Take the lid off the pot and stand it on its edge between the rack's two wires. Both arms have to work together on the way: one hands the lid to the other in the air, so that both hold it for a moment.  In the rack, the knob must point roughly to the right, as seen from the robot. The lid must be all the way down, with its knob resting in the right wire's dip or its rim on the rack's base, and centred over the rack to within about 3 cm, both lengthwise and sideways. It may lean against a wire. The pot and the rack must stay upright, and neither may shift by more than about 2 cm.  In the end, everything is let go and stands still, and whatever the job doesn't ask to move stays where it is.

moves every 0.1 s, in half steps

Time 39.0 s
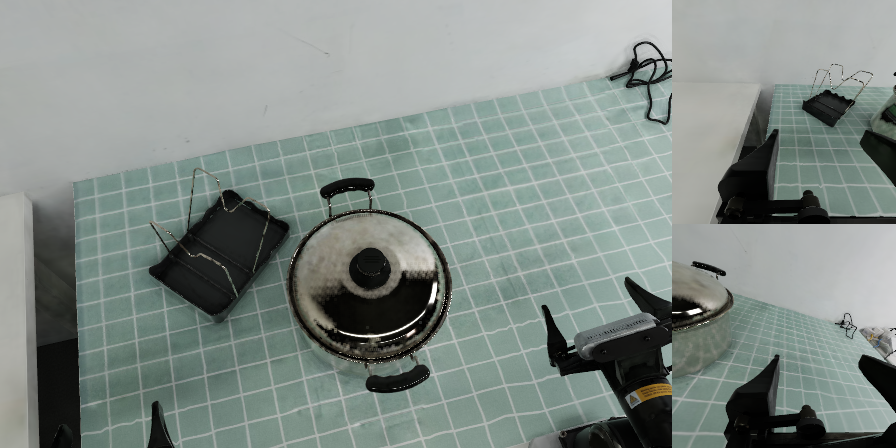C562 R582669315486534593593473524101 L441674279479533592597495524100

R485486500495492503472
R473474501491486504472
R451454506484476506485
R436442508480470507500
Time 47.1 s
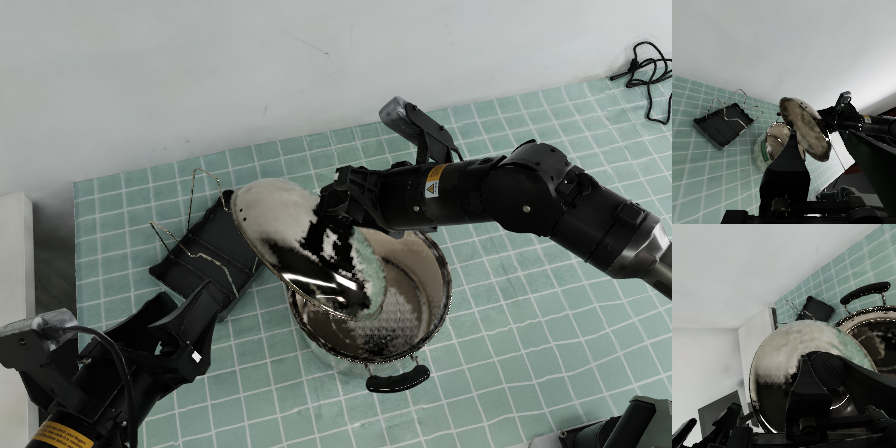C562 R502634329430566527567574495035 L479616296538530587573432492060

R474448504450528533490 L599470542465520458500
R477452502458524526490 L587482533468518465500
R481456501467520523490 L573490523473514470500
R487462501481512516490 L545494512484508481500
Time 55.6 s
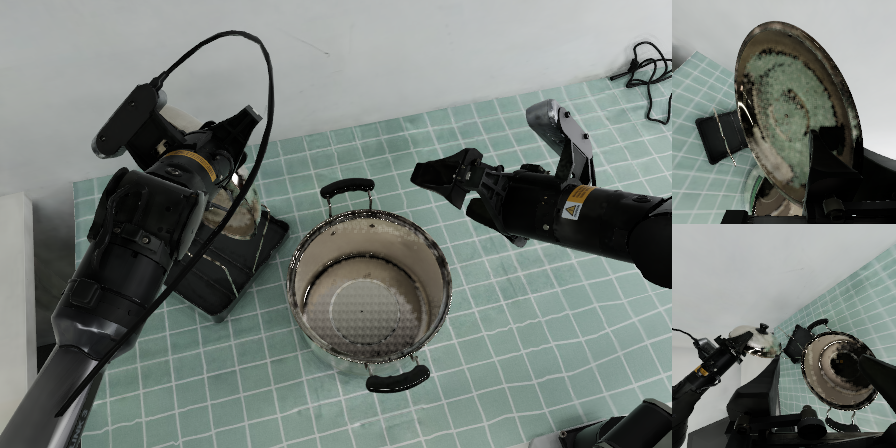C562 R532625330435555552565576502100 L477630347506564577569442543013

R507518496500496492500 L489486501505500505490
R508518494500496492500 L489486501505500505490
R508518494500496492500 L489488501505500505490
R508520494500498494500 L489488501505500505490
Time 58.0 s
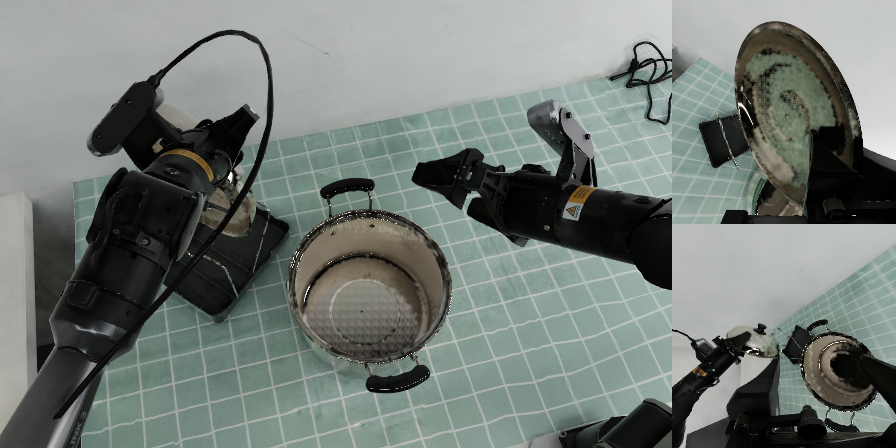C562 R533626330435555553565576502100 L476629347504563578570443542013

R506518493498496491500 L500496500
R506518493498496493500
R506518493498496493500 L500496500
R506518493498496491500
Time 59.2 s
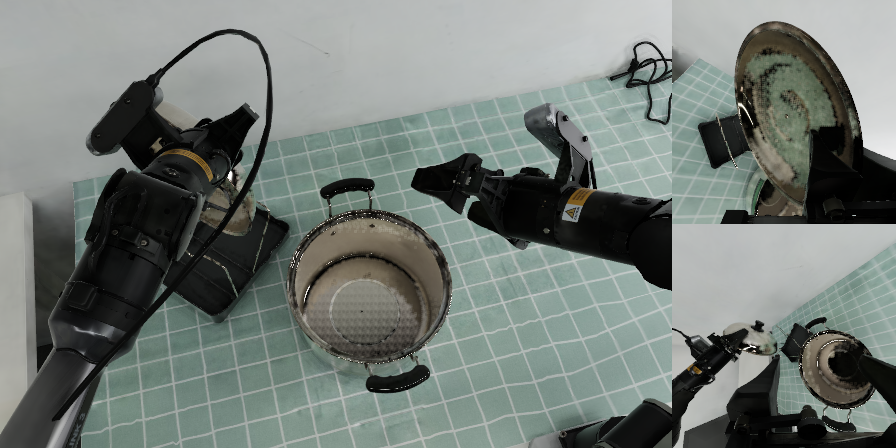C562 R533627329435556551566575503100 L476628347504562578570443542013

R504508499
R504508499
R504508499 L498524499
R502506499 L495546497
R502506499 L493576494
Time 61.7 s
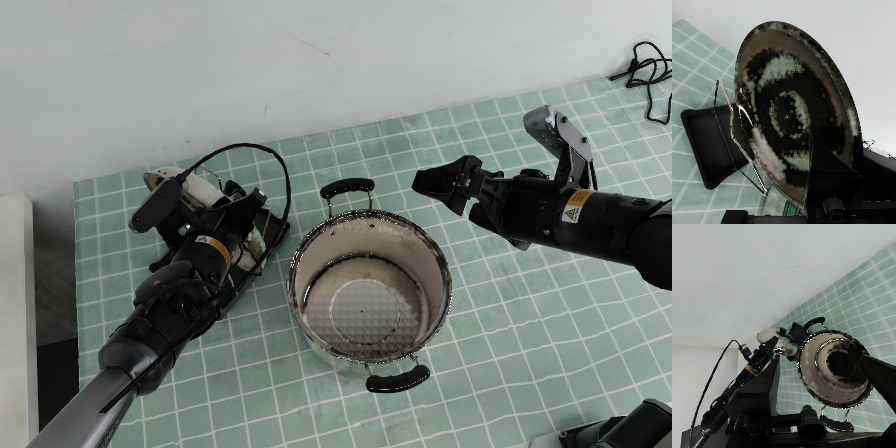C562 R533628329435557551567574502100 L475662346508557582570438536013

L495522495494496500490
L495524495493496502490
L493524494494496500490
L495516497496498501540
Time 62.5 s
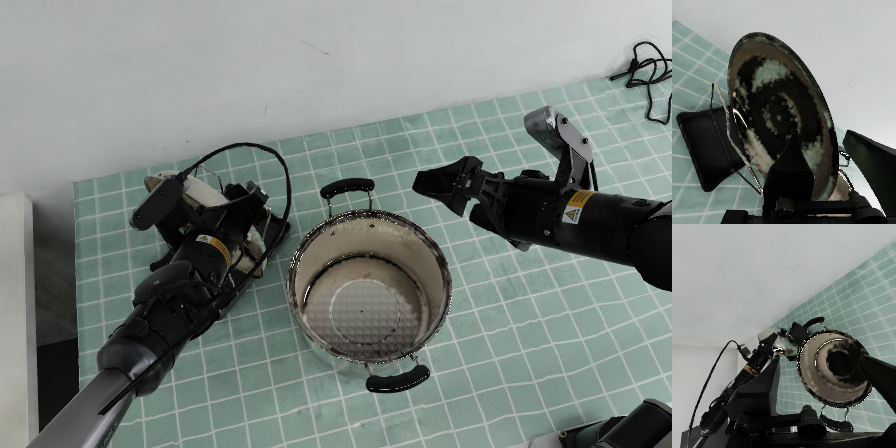C562 R533628329436557551567574502100 L476661346510555583571438533057

L491518496494496500500
L490510483494494500500
L486500467494492498500
L482486444494492500500
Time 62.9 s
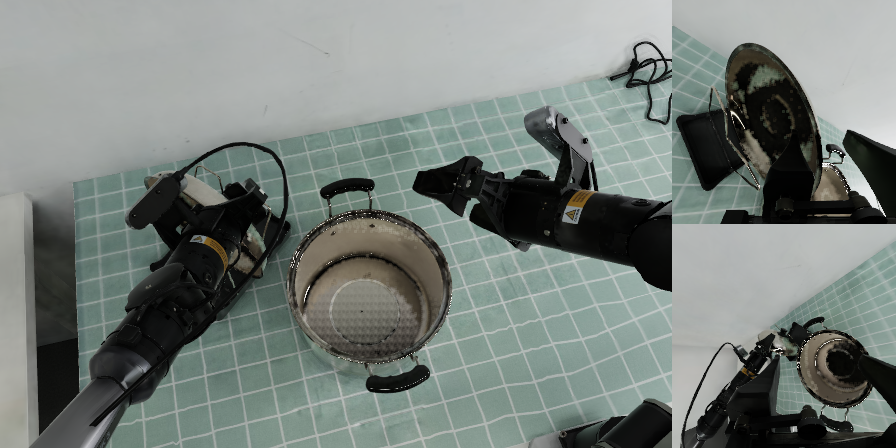C562 R533628329436557551567574502100 L476656344511553584570436531057

L477482422489492501500
L479478412487492503500
L484476409485494502500
L488486420485494502500
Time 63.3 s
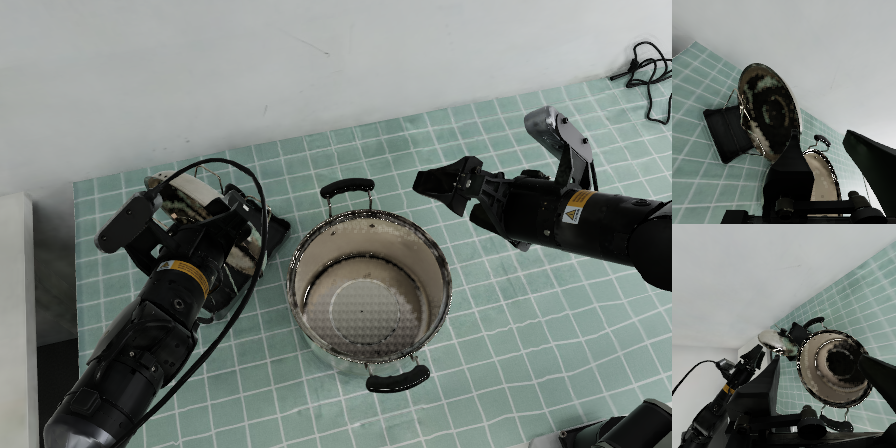C562 R533628329436557551567574502100 L474645333509552585570436531057

L491494432483496502500
L493516455484496500500
L494530474485496500500
L495534486485496500500
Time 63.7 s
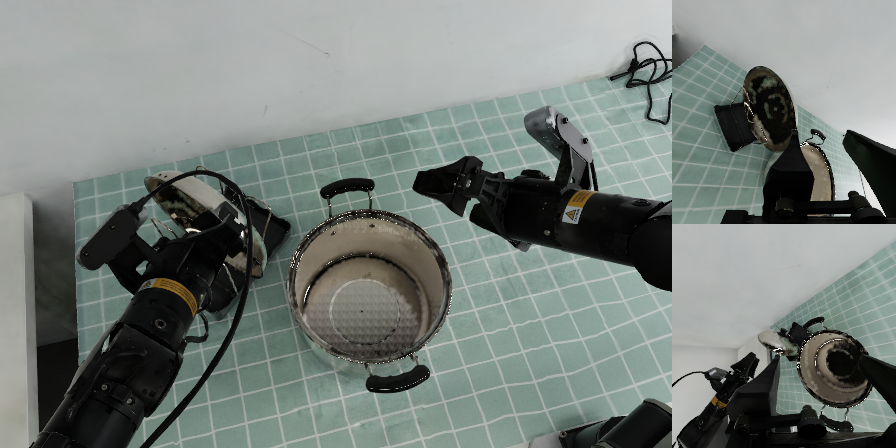C562 R533628329436557551567574502100 L473641327509552585570436532057

L497536489485496500500
L497536489485496500500
L497536489487496501500
L497536489487496501500
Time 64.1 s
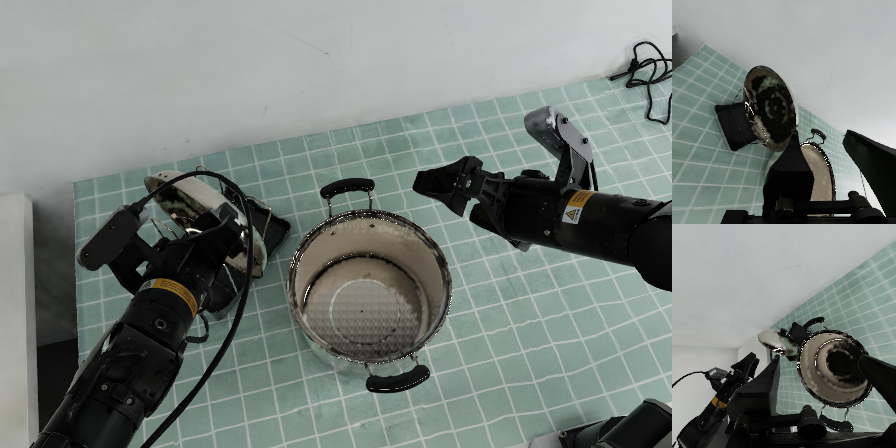C562 R533628329436557551567574502100 L473641327509553585570436532057

L496534491487496501500
L496536491487496501500
L496536491487496501500
L496536491487496501500
L496536491487496501500
L496536491487496501500
L496536491487496501500
L496536491487496501500
L496536491485496500500
L496530491488496499500
L497524495492496500500
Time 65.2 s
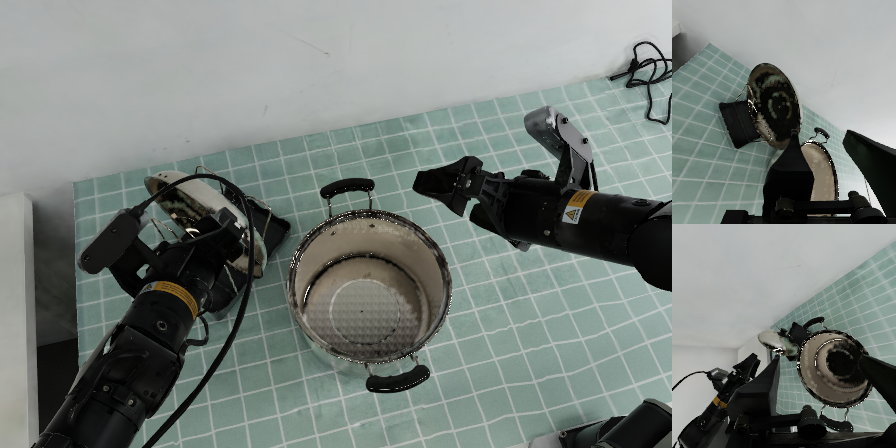C562 R533628329436557551567574502100 L473643326508555583570437534057

L499520496494498500500
L499518496494498500500
L499518498494498500500
L499516498494498500500
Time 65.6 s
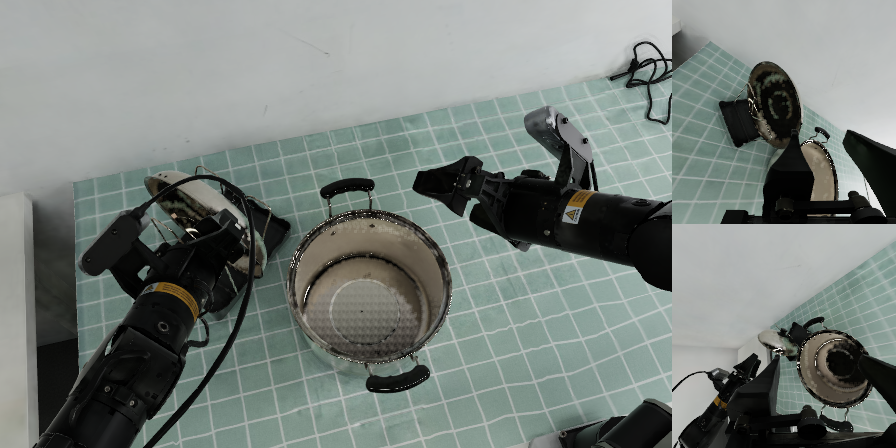C562 R533628329436557551567574502100 L473644326508555583570437535057

L499516498494498500500
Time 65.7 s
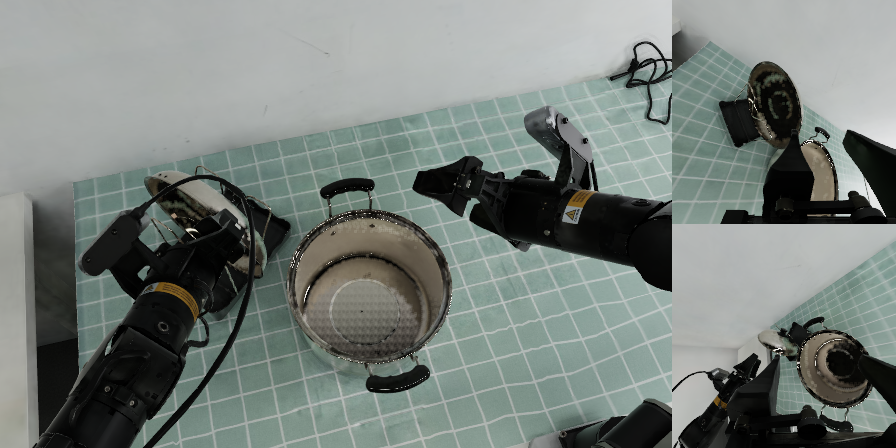C562 R533628329436557551567574502100 L473644326508555583570437535057

done
